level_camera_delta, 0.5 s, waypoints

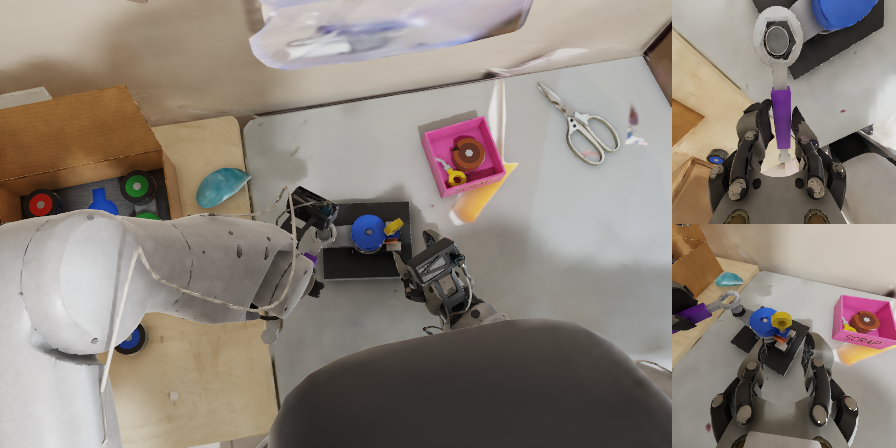R 117 987 201, -51 36 78, 84 2 54, 50. L -55 993 155, 12 98 13, 88 -5 -47, 23. Camera 1088, 0 97 23, 100 0 0

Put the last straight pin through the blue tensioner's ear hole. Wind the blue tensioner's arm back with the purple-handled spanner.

R531492514484500489501 L499494503487389484477
